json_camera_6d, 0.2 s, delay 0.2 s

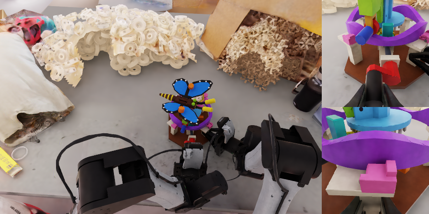R 178 97 841, -72 -38 59, 68 -57 46, 17. L 91 152 751, 0 -59 81, 100 1 1, 17. Camera 752, 0 -62 -78
{"right": {"position": [0.178, 0.097, 0.841], "rotation": [-0.160, -0.729, -0.665, 0.678, -0.571, 0.463], "gripper": 0.017}, "left": {"position": [0.091, 0.152, 0.751], "rotation": [0.014, -0.808, -0.589, 1.000, 0.012, 0.007], "gripper": 0.017}}

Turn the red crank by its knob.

{"right": {"position": [0.176, 0.115, 0.850], "rotation": [-0.150, -0.780, -0.608, 0.678, -0.529, 0.511], "gripper": 0.011}, "left": {"position": [0.129, 0.125, 0.721], "rotation": [-0.174, -0.760, -0.626, 0.984, -0.104, -0.147], "gripper": 0.010}}
